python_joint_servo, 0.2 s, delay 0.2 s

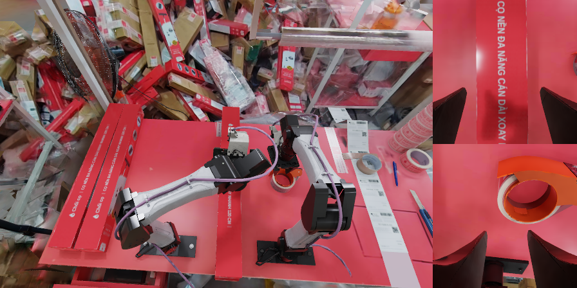R joints 4 93 77 -67 -1 -9, 280 -201 122, 13 3 -99, 22 -98 0, 47. L joints -61 80 78 -57 -43 -48, 237 -2 223, 77 1 -64, 1 -100 -1, 86. Camera -127 41 913, 55 2 -83, 6 -100 1
right.servo_j([0.068, 1.616, 1.341, -1.163, -0.024, -0.149])
right.gripper.move(0.047)
left.servo_j([-1.056, 1.396, 1.353, -1.001, -0.742, -0.841])
left.gripper.move(0.086)

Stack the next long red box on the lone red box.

finish()
